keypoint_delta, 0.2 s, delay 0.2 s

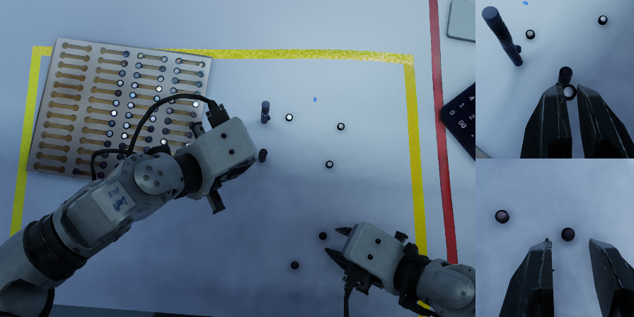R 118 665 11, -64 69 34, 48 1 88, 24. L -4 622 121, 66 68 32, 43 0 -90, 9. Camera 689, -3 98 19, 100 3 0

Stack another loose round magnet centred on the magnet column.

R493506505498502496502502504 L507504504495501507502501491
